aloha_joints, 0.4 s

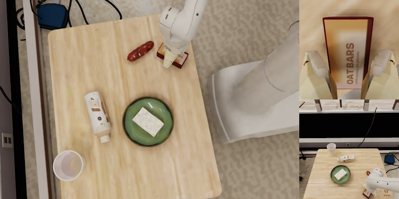R joints -32 38 59 117 -45 52 -85, 332 -191 30, 0 0 -100, -65 -76 0, 100. Camera 503 197 1048, -4 -21 -98, -98 18 0
[-0.561, 0.660, 1.026, 2.050, -0.778, 0.912, -1.483, 0.68]

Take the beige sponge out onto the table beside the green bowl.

[-0.535, 0.554, 1.094, 2.002, -0.621, 1.002, -1.506, 0.68]
